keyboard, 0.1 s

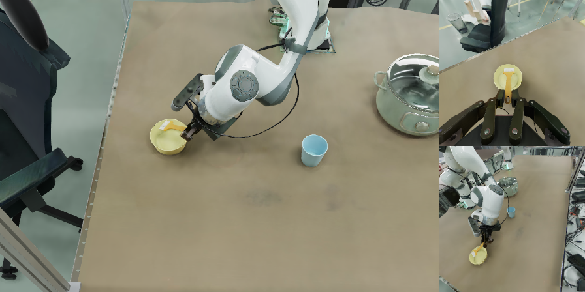R -83 1091 771, -40 87 28, 55 -2 84, 17. Camera 1212, 1 84 55, 100 -1 0

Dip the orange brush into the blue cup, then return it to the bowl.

> f11 x17
